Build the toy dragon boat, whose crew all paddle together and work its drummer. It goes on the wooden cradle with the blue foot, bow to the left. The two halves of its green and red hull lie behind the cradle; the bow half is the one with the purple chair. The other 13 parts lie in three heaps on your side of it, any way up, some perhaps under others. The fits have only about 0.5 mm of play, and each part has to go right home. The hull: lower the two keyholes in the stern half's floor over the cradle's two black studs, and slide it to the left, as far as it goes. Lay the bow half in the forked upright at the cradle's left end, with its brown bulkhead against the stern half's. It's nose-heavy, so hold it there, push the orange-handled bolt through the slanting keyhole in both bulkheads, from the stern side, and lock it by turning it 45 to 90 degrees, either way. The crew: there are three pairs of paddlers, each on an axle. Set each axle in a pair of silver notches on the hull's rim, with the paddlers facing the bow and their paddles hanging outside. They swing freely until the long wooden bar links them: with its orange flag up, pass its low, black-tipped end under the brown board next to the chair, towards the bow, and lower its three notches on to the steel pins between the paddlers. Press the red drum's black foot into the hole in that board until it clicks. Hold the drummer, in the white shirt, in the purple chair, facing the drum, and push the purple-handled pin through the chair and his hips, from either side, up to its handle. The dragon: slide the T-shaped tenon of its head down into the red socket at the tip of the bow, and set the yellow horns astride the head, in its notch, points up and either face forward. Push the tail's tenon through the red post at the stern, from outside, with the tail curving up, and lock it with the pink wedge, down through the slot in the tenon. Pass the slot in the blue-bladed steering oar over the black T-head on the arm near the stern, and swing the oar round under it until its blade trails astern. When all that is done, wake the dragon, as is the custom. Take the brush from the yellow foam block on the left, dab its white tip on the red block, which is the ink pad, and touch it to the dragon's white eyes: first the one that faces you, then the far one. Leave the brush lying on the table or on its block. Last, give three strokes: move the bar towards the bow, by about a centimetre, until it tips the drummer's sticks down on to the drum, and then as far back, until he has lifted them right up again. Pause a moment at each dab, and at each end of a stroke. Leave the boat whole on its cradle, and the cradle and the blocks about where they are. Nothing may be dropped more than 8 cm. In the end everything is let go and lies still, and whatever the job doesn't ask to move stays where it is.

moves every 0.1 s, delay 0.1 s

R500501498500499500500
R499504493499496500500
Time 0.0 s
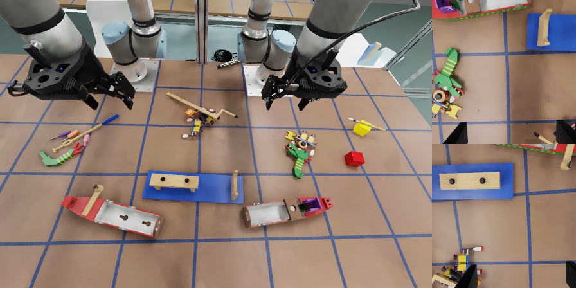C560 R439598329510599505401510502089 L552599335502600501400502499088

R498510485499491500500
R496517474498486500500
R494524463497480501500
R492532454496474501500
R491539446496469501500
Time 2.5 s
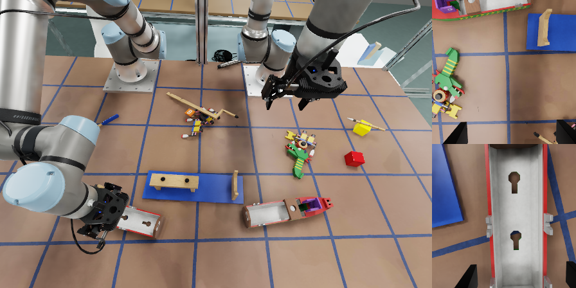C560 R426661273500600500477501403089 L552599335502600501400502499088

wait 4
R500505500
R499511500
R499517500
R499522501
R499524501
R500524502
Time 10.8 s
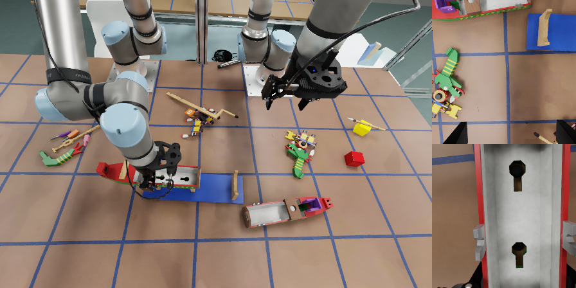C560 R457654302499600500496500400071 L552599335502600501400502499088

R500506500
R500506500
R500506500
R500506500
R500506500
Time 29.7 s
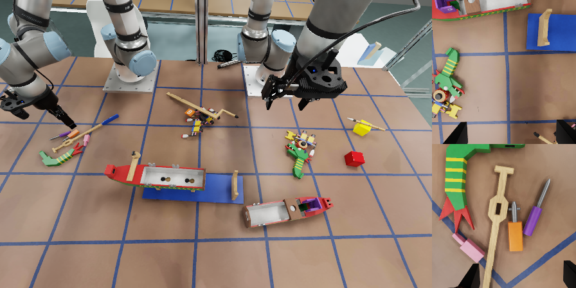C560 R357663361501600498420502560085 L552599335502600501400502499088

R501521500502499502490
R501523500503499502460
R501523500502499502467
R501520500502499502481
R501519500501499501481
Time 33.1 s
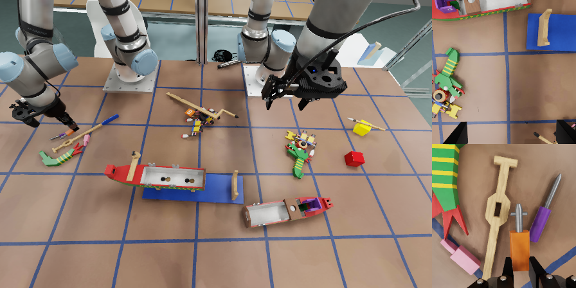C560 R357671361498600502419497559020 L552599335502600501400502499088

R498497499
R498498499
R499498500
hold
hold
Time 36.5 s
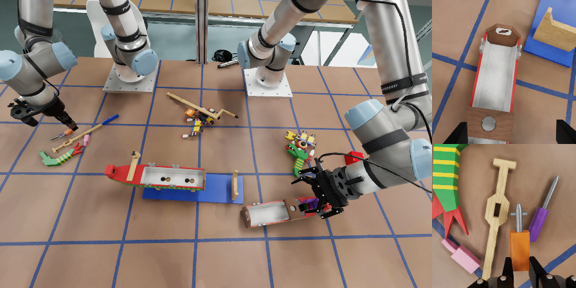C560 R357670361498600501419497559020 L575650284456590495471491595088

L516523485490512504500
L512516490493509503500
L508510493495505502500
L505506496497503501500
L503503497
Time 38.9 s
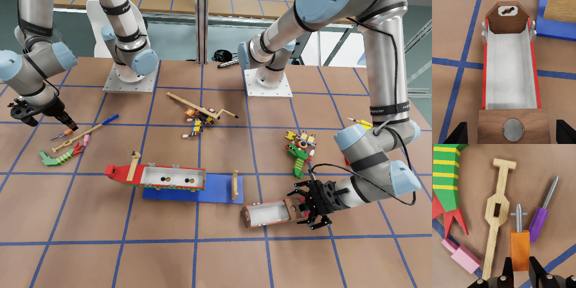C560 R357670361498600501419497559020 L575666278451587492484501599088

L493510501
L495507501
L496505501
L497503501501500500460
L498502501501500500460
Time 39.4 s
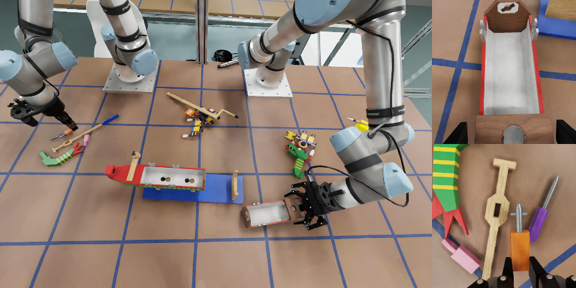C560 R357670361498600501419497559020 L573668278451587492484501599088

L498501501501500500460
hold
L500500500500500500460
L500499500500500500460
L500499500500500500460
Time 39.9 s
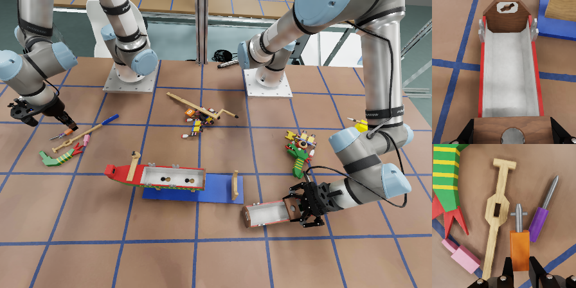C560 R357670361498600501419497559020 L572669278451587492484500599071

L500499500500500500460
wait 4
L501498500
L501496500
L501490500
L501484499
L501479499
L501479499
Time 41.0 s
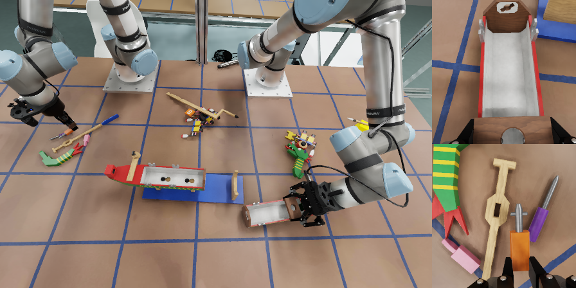C560 R357670361498600501419497559020 L572667279451587493484499599071

L501484499
L501489499
L501494499
L501496499
L501498499
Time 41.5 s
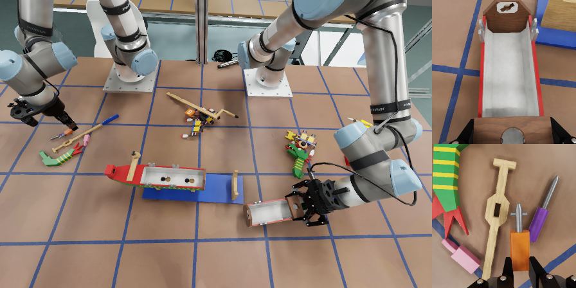C560 R357670361498600501419497559020 L572663279451587493484499599071

hold
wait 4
L493484502500501500490
L478446507500504500490
L463408516500506500490
L458397519500507500490
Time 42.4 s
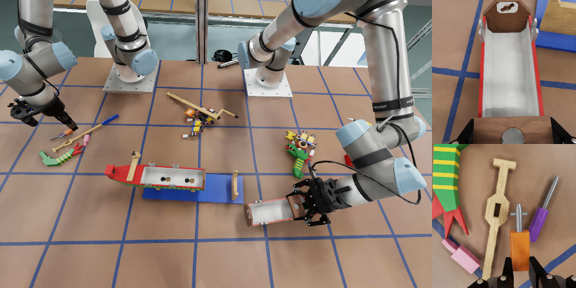C560 R357670361498600501419497559020 L570656279451587493485500599071

L466417517500505500490
L477444513500503500490
L487469509
L493485505
L496493503
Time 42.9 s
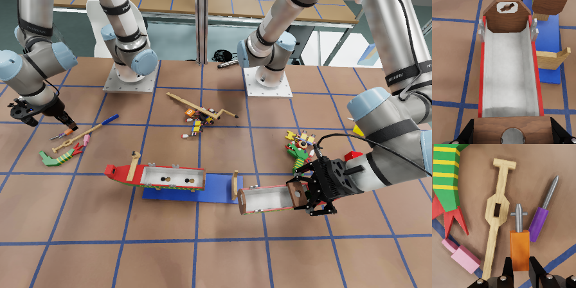C560 R357670361498600501419497559020 L563636283451587495489500599071

L497496501
L498498501
hold
hold
hold
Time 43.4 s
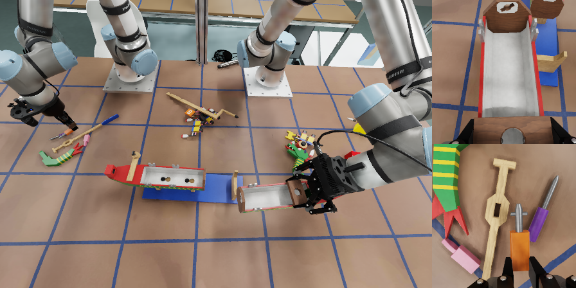C560 R357670361498600501419497559020 L562634283450587495489500599071

L475509514500505500490
L429524543499513500490
L408531560499517500490
L419527555499515500490
L443520541499511500490
L468512525499506500490
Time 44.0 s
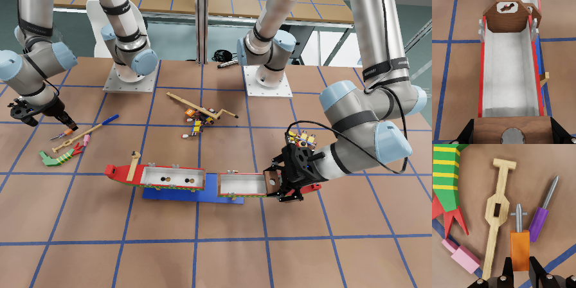C560 R357670361498600501419497559020 L544640294450587500500500600071

L484506513500503500490
L493503506
L497502503
hold
hold
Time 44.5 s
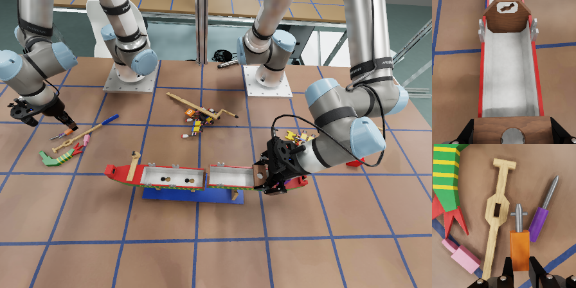C560 R357670361498600501419497559020 L538642299450587502504500600071

hold
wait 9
L499504500
L499507500
L498510500
L498511500
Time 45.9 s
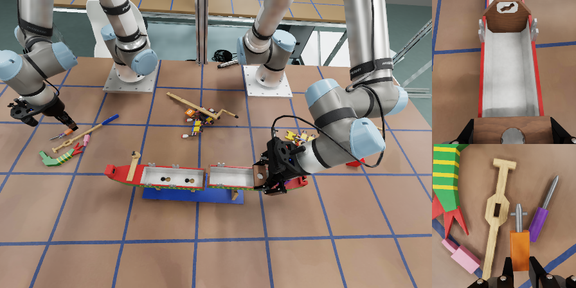C560 R357670361498600501419497559020 L538643299450587502504500600071

L498512501
L498511501
L498510501
L498509501
L497509501
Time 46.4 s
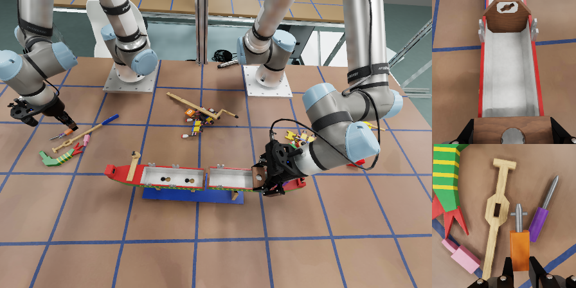C560 R357670361498600501419497559020 L538646298450587502504500600071

L497508501
L498507501
L498506501
L498506501
L498505501
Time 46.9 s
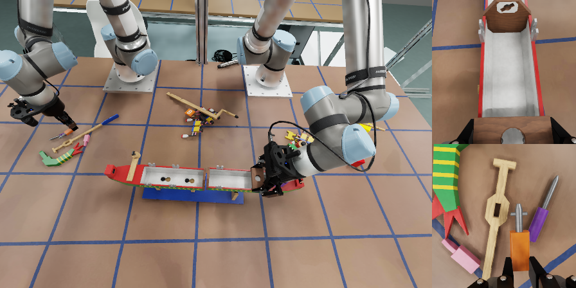C560 R357670361498600501419497559020 L538648299450587502504500600071

L498505501
L498505501
L498505501
L498505501
L498505501
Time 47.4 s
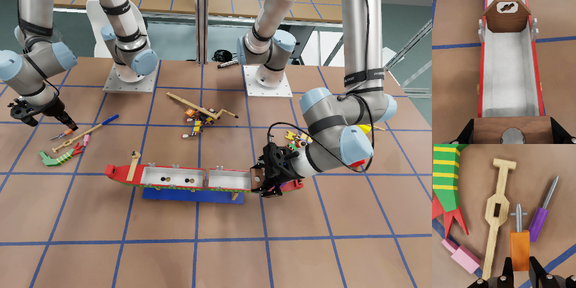C560 R357670361498600501419497559020 L538649299450587502504500600071

L498505501
L498505501
L498505501
L498504501
L498503501
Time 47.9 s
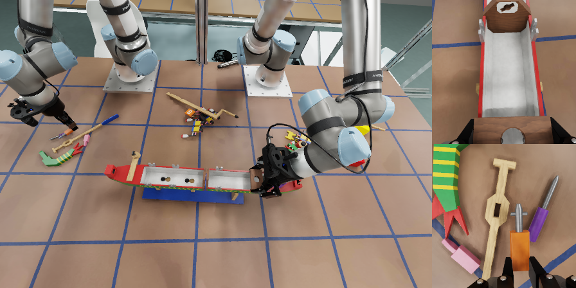C560 R357670361498600501419497559020 L537651299450587502504500600071

L498502501
L499502501
L499501501
hold
hold
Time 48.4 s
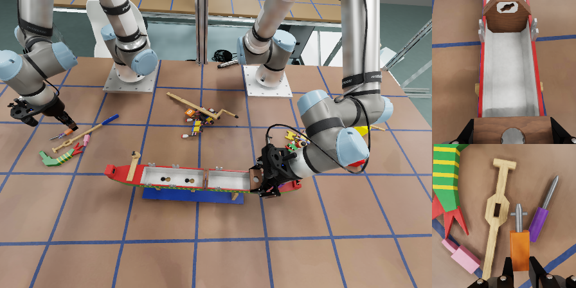C560 R357670361498600501419497559020 L537651299450587502504500600071

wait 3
L499500499
hold
L498501500
L499501500
L499501500
hold
hold
R500499497500498499490
R502496488500494499490
R505492474500488498490
R510486458501481496490
R517480441502474495490
R526473425503467493490
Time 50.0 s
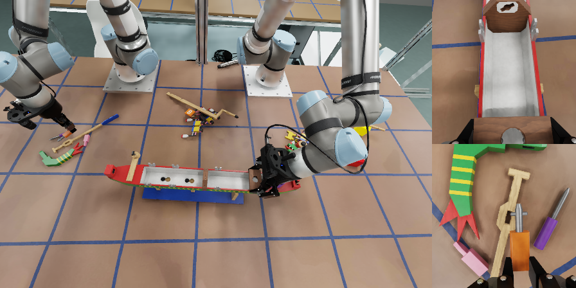C560 R358667354500600502413499549020 L537651299450587502504500600071

R538467412503460492490
R552461402503455491490
R568455396504450490490
R557464420503461492490
R570461421503458491490
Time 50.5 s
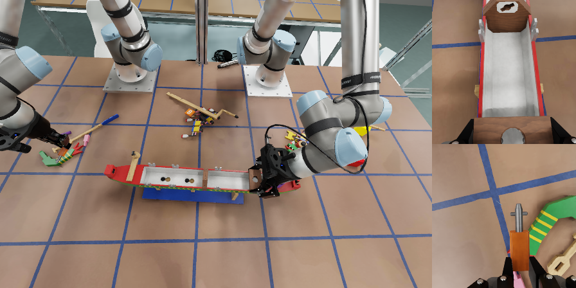C560 R371656326507600506400506508020 L537651299450587502504500600071

R584457423503456491490
R603451422504451490490
R586460439503461492490
R598457444504459491490
R607455452504458491490
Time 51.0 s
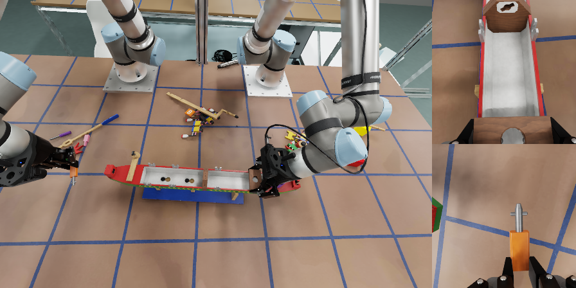C560 R396644304511598513408515465020 L537651299450587502504500600071

R620452458504455490490
R597462470503464492490
R600462478503464492490
R599463486504465492490
R600464492504466492490
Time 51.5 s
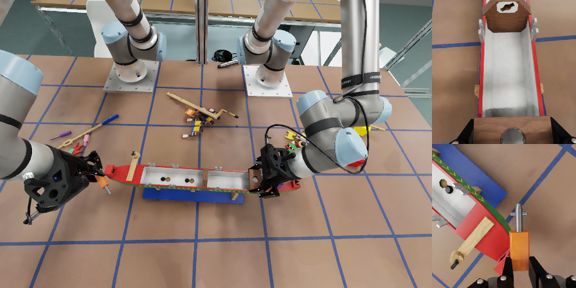C560 R427631294513597522430524432020 L537651299450587502504500600071

R595466497504468492490
R582471501503473493490
R562479503503480495490
R540487503502487497490
R524493502501492498490
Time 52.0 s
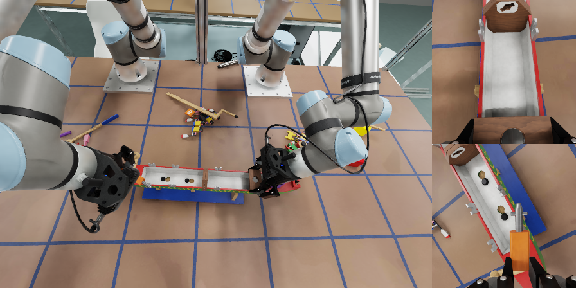C560 R451622293512595528454531417020 L537651299450587502504500600071

R512497501501496499490
R506500501
R503501501
R502501500
hold
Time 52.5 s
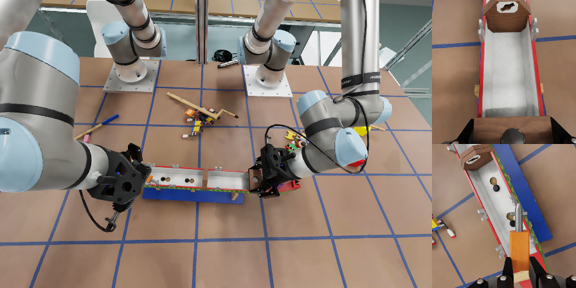C560 R454621293512595529457532415020 L537651299450587502504500600071

hold
R514516503503492499490
R546549513511476497490
R575582526519460494490
R569575525517464495490
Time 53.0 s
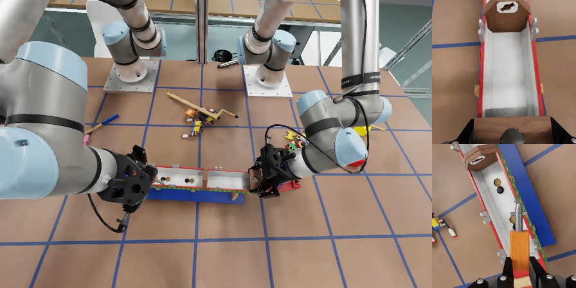C560 R458625294511594533464535414020 L537651299450587502504500600071

R566573528517465494490
R544550521512477496490
R528532514508485497490
R515518508504492499490
R507508504502496499490
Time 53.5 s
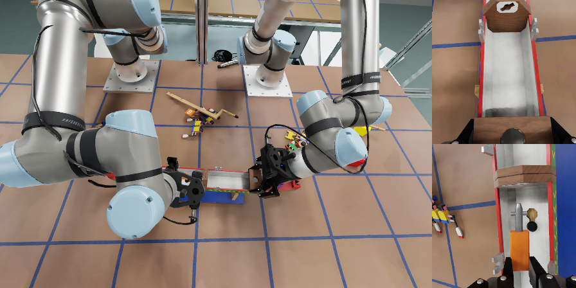C560 R476645301502586550495550414020 L537651299450587502504500600071

R503504502
hold
hold
hold
hold
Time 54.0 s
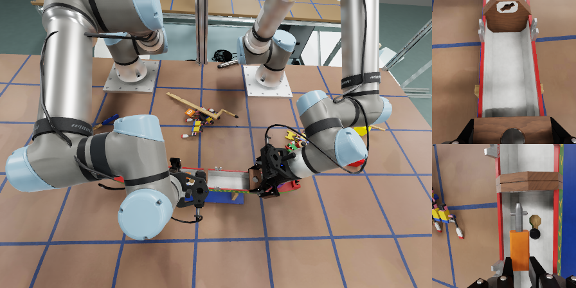C560 R477646302502586551496551414020 L537651299450587502504500600071

hold
R501499499
R502499499
R504499499
R505499499
R506499500500501499490
R506499500
R505499499
R505499499
R504500499
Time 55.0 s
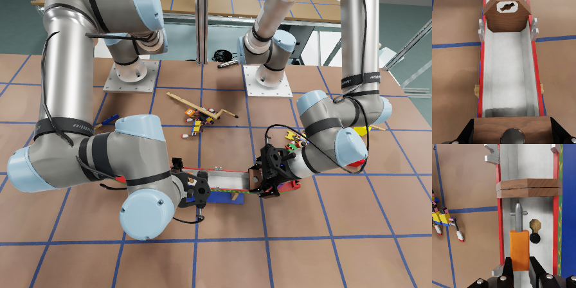C560 R479645301503586551496551414020 L537651299450587502504500600071

R504500499
R504500500
R503500500
R504500500
R504500500
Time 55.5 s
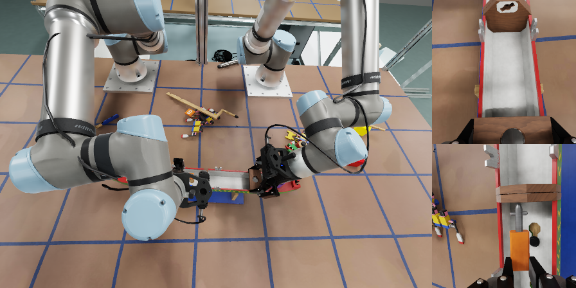C560 R480645301503586551496551414020 L537651299450587502504500600071

R504500500
R504499500
R504499500
R503499500
R503500500
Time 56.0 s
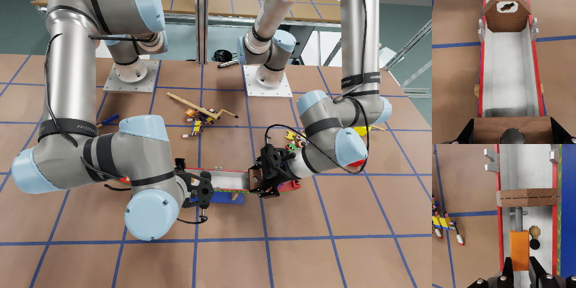C560 R481645301503586551496551414020 L537651299450587502504500600071

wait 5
R502500500
R504500500499500499490
R505500500
R507500499
R507499499
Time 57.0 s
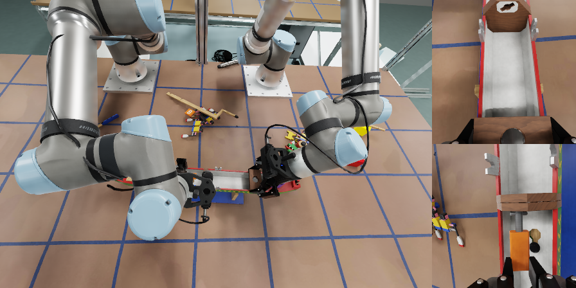C560 R483646301503586550496551414020 L537651299450587502504500600071

R507499499
R506499499
R506499500
R505500500
R505499499
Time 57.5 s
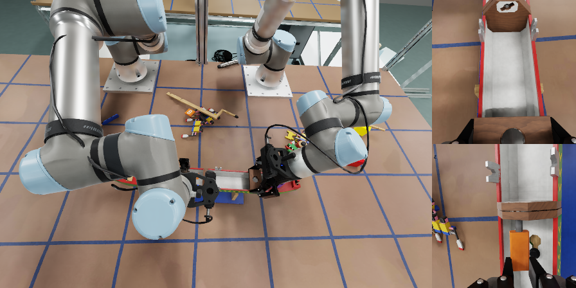C560 R484645301504586550497550414020 L537651299450587502504500600071

R504500499
R504500499500501499490
R504500499
R504500499
R504500499
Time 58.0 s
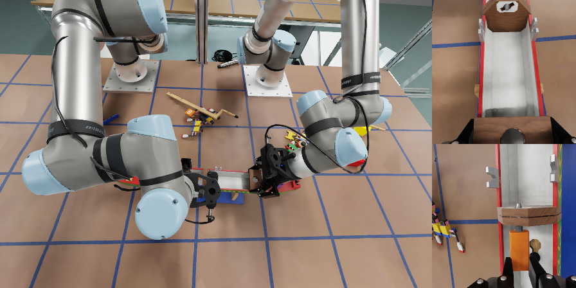C560 R486645301504586550496550414020 L537651299450587502504500600071

R504499499
R504499499
R505499499
R505500499
R504500499
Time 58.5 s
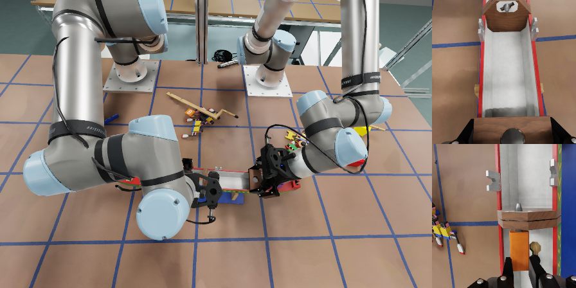C560 R487645301504586550496550414020 L537651299450587502504500600071

R503500499
R502500500
hold
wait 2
R500500500491500500490
R500500500483500502490
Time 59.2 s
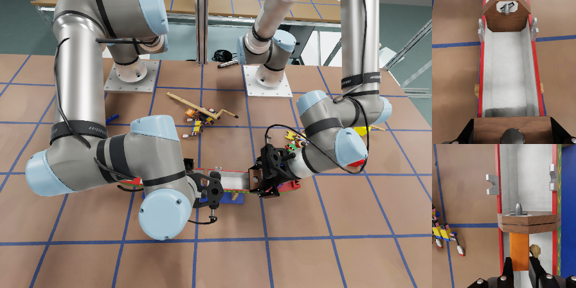C560 R487646301505587550496550413020 L537651299450587502504500600071

R500499499475500502490
R500499499470500502490
R500498499467500502490
R500498499465500502490
R500498500465500502490
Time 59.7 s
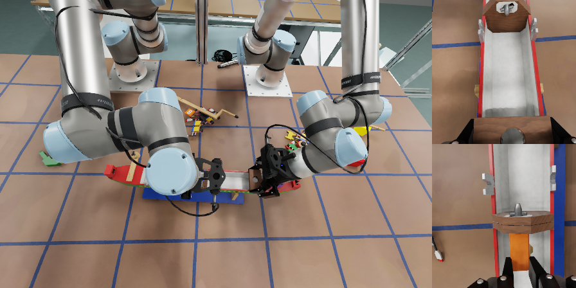C560 R487646301503596528496528404020 L537651299450587502504500600071

R500498500464500501490
R500497500465500501490
R500497500465500501490
R500497500465500501490
R500497500465500501490
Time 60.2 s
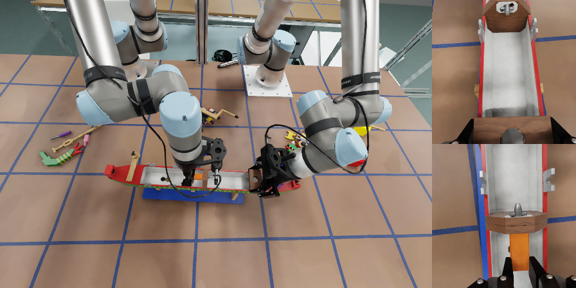C560 R487646300501600492496492400020 L537651299450587502504500600071

R500497500465500501490
R500496501465501501490
R500496501465501501490
R500496501464501501490
R500496501473500500490
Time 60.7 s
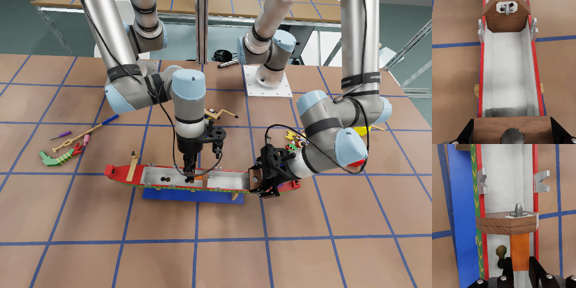C560 R487646300499590457496457410020 L537651299450587502504500600071

R500496501481500500490
R500497501489500500490
R500497501495500500490
R500498501
hold
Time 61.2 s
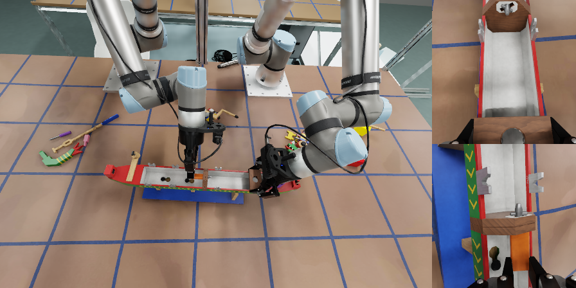C560 R487645300499580440496440420020 L537651299450587502504500600071

hold
hold
hold
hold
R499499500500500500514 L500499500500500500514
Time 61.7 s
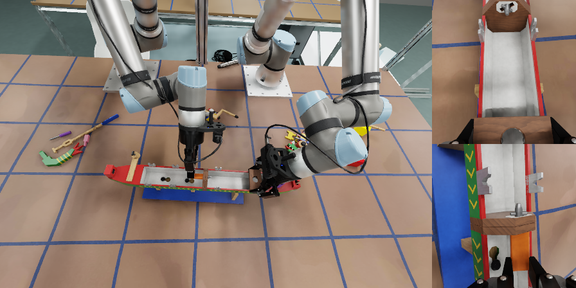C560 R487645300499580440496440420020 L537651299450587502504500600071

R499499500500500500514 L500499500500500500514
R499499500500500500514 L500499500500500500514
R499500499500500500514 L500499500500500500514
R499500499500500500513 L500499499500500500513
hold
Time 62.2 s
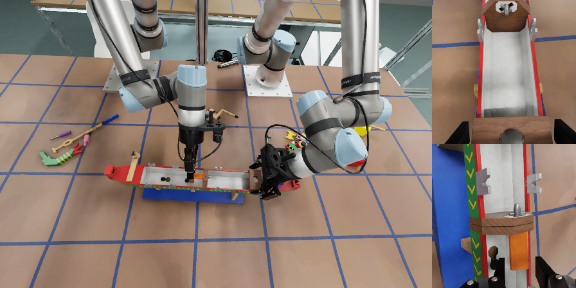C560 R488645301499580440496440420034 L537652299450587502504500600085

hold
hold
hold
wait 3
R501499502 L501499500
R501496503 L502496500
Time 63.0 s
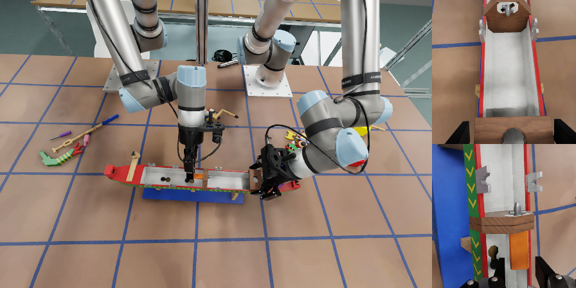C560 R487645300499580440496440420034 L537651299450587502504500600085

R501494505 L504493500
R501493505 L506490500
R500492506 L507488500
R500492506 L508487500
R500493505 L508487500
R500493505 L507488500
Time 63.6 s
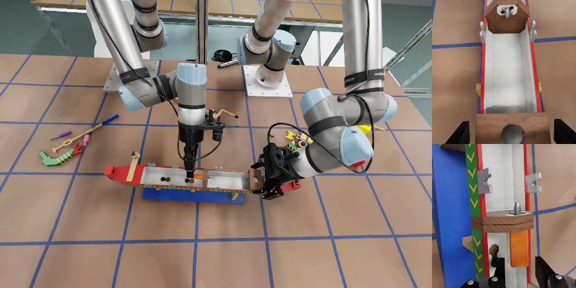C560 R487644302499580440496440420034 L538649299450587502504500600085

R500494504 L507489500
R500494504 L506490500
R500494504 L506491500
R501495504 L505491500
R501495504 L505492500
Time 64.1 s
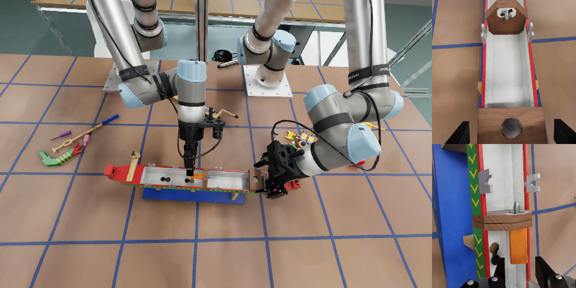C560 R487642302499580440496440420034 L540646299450587502504500600085

R501495503 L504493500
R500495503 L504493500
R500496503 L504494499
R500496503 L504494499
R500496503 L504494499
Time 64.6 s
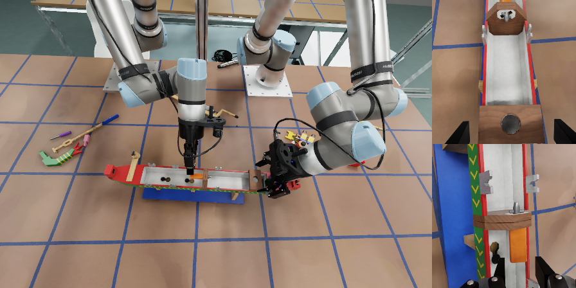C560 R487642303499580440496440420034 L541644299450587502504500600085

R500496503 L503495500
R500496502 L503495500
R500496502 L503495500
R500496502 L503495500
R500496502 L503494500
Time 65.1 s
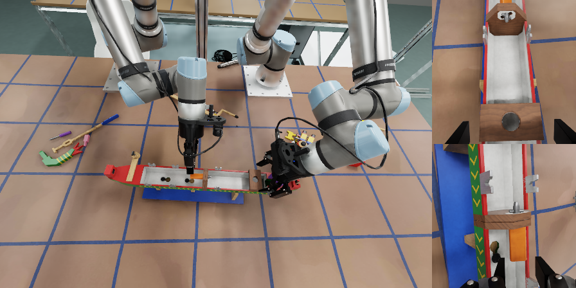C560 R487641303499580440496440420034 L541643299450587502504500600085

R500497503 L503494500
R500497502 L503494500
R500498502 L503495500
L503496500
L502497500
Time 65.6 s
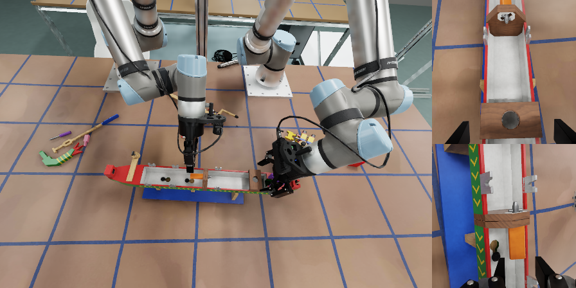C560 R487640304499580440496440420034 L542642299450587502504500600085

L502498500
hold
hold
hold
hold
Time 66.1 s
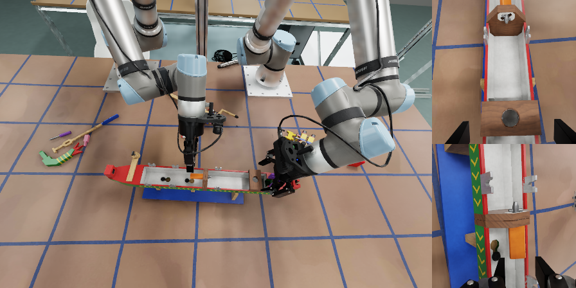C560 R487640304499580440496440420034 L542641298450587502504500600085

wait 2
R493498497501499501500
R475490490503498505500
R447478482506495510500
R417464476510493515500
R391453476514490518500
R409460482512492515500
R400456489514491514500
